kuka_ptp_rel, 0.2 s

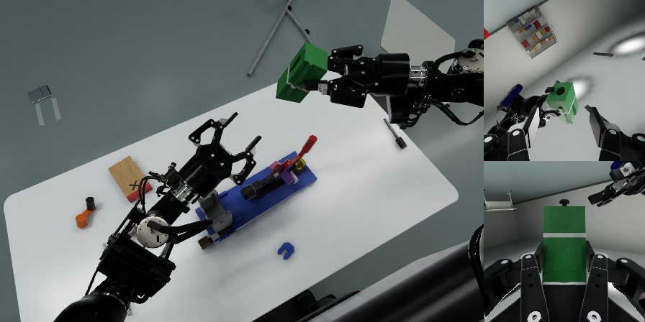R joints 96 -65 -21 99 105 13 -26, 448 -140 374, 56 81 -15, -81 58 10, 51. L joints -60 26 -2 -67 -51 -53 7, 445 0 295, 33 -92 20, 79 39 48, 64. Camera 136 167 847, 40 -20 -89, -45 -89 0

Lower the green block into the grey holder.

R: PTP_REL {A1 -6.41, A2 0.93, A3 4.73, A4 -0.87, A5 4.92, A6 0.57, A7 -1.42}
R: GRIP(11.5)
L: PTP_REL {A1 1.17, A2 0.01, A3 -1.76, A4 0.10, A5 0.20, A6 0.57, A7 1.10}
L: GRIP(62.9)
